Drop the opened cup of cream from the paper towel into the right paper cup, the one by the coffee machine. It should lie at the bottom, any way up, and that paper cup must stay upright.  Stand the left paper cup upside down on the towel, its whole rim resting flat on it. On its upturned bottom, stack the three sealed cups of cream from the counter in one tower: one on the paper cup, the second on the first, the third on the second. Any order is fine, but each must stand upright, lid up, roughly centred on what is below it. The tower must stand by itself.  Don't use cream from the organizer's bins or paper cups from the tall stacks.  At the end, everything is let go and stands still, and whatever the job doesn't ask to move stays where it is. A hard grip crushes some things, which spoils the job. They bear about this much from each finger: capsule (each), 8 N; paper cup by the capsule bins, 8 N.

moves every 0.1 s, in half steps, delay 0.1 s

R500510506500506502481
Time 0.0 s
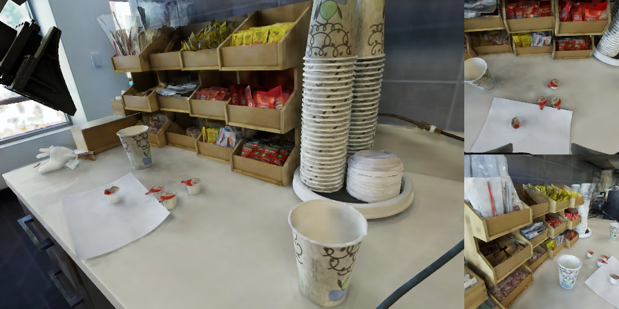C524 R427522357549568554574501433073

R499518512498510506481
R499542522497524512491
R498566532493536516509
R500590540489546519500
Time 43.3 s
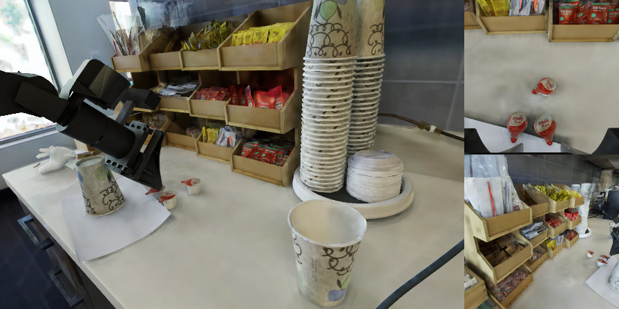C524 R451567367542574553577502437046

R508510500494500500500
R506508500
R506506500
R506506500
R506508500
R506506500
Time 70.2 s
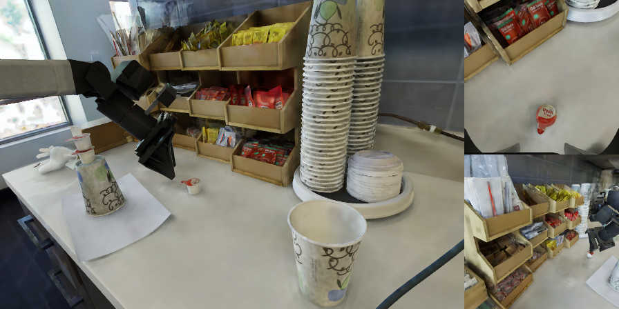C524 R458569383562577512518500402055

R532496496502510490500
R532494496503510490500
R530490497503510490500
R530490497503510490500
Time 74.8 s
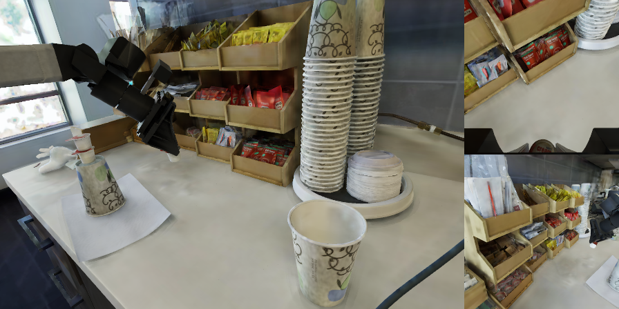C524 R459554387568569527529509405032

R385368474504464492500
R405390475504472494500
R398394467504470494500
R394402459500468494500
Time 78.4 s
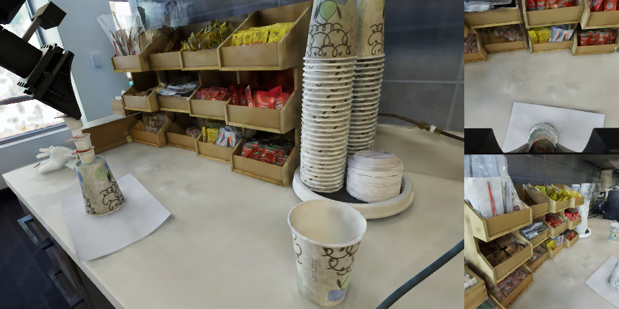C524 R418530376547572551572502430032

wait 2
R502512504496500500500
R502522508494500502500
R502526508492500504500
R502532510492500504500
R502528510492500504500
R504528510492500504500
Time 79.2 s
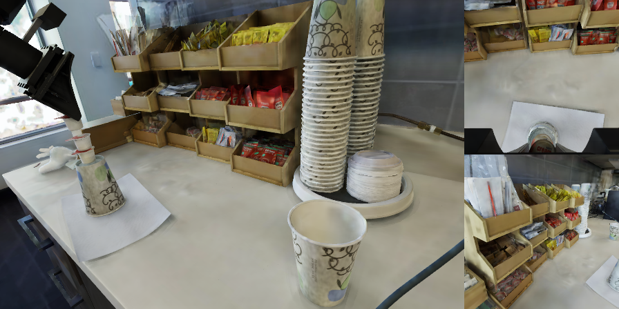C524 R417531376547573550572502430032

R505522512494500502500
R505524512494500502500
R505522512494500502500
R503524512494500504500
R502520510494500502518
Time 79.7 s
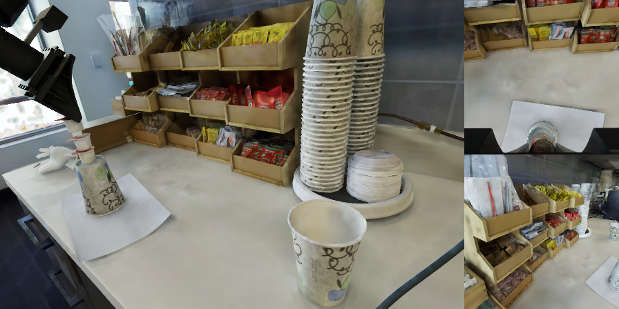C524 R418532377547574549572501430032

R502514508496500502518
R500506504498500500510
hold
hold
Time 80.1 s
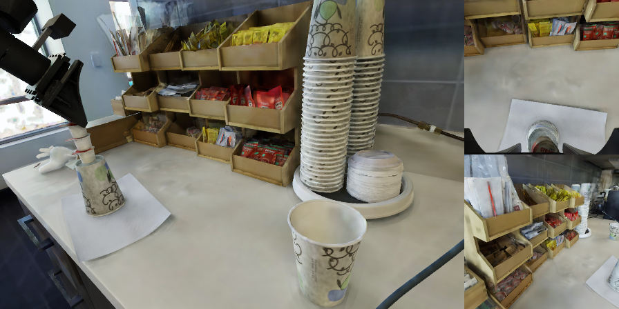C524 R418534378546575548572500431050

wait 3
R500470494508500496500
R497442488518500493500
R493408478525502489500
R489376471535500484500
R478376461533500484524
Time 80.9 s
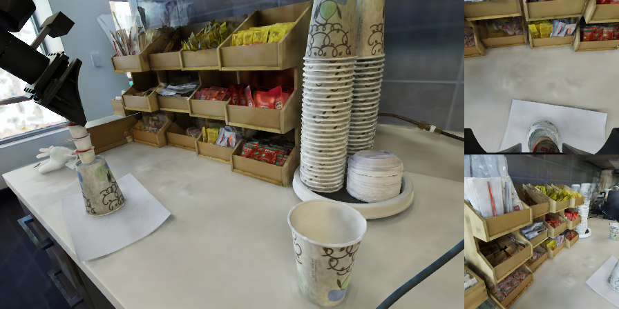C524 R418530378547572551572502431050

R472396455527500489524
R470430457516502493513
R474456463508502498500
R478468467506502498500
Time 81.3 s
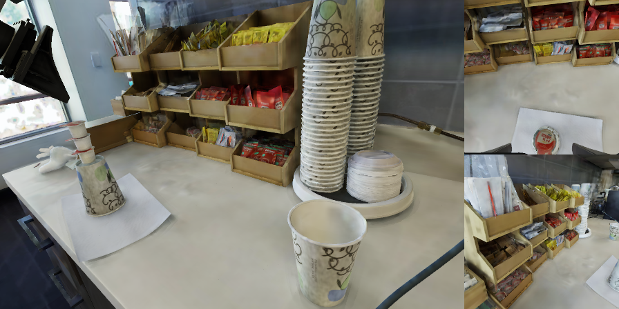C524 R414520374549565558574505432074

R482466465506504498500
R482462465508506498500
R482460463508506498500
R484458463510506496500
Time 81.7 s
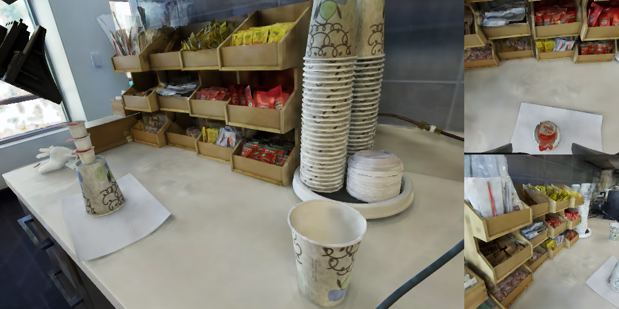C524 R411520372548567557574504433074

R488458467510506496500
R493460470512506495500
R495464474510508496500
R497466478510508498500
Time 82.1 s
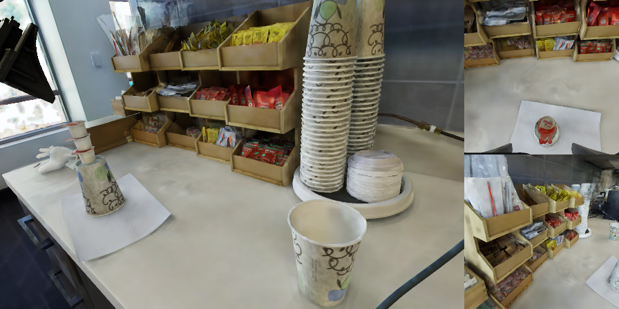C524 R410518370548566557574504433074

R497468478510506498500
R497468478510506498500
R497468482510506496500
R499476486508504498500
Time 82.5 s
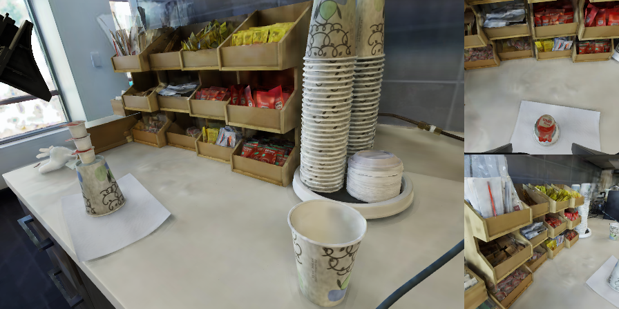C524 R410516369550564558573505432074

R502488494
hold
R502508504
R500508504
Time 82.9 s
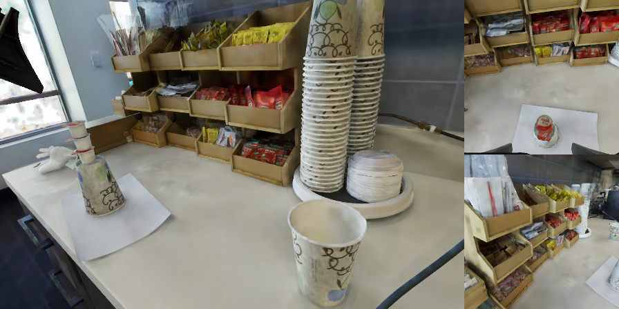C524 R410513367551562559572507431074

R500508504
R502508504
R502508504
R500506504
R500506506
R500506506
R500506504
R500506504
R498504504
R498504502
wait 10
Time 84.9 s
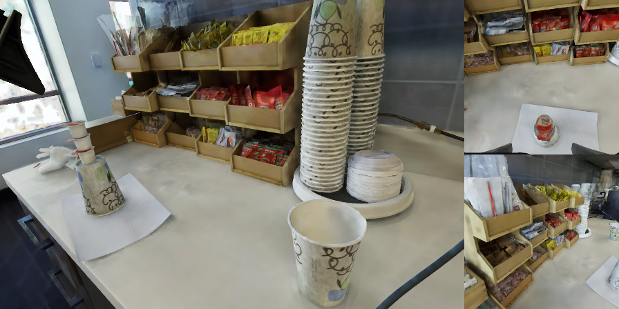C524 R410514368551563559572506431074

hold
hold
hold
hold
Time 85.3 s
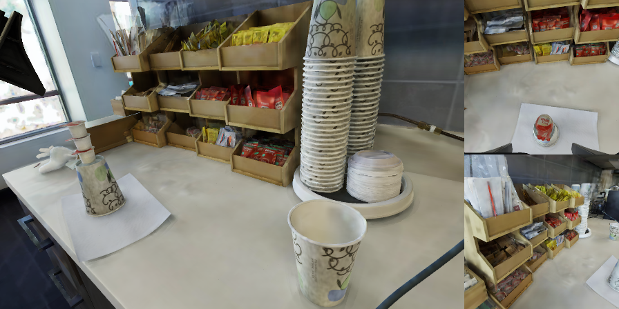C524 R410515368551563559572506431074

done
